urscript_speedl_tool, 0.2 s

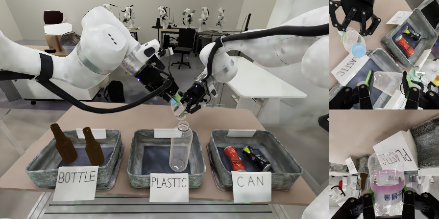R 79 417 577, -64 60 -48, 67 13 -73, 44. L 41 281 469, 67 74 4, 56 -47 -68, 55. Camera 560, 2 57 82, 100 -3 0

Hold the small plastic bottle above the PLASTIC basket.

speedl(in_tool([-0.006, -0.002, -0.002, 0.02, -0.01, -0.01]), a=5) # right
rq_move(242) # right
speedl(in_tool([0.043, -0.040, -0.023, 0.67, -0.07, 1.94]), a=5) # left
rq_move(98) # left
